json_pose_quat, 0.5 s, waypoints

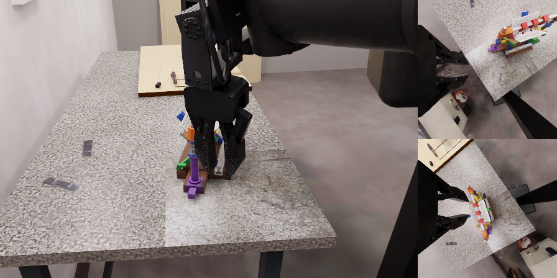R 406 -38 261, 0 0 -100, 31 95 0, 39. L 310 277 178, -4 -12 -99, -95 32 0, 29. Camera 242 755 499, 16 -86 -48, -98 -18 0
{"right": {"position": [0.406, -0.038, 0.261], "rotation": [0.001, 0.156, 0.988, -0.002], "gripper": 0.039}, "left": {"position": [0.310, 0.277, 0.178], "rotation": [0.053, 0.583, -0.810, 0.038], "gripper": 0.029}}

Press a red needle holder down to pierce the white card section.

{"done": true}
